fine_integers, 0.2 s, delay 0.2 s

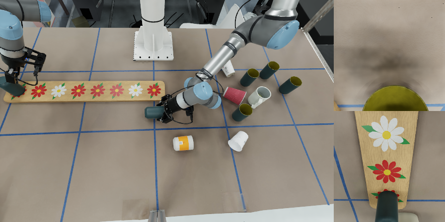R 371 -626 198, 0 -53 -85, 100 -1 0, 88. L 513 10 28, -1 -65 -76, 100 -1 0, 84. Camera 856 3 810, -41 7 -91, 6 100 5
37091,-62610,19756,19088,18966,-5516,8760,51321,1028,2805,18196,17987,-6806,8389

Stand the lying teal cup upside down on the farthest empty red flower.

37120,-62591,19784,19086,18969,-5511,8741,51322,2596,4504,18182,18029,-6789,8731
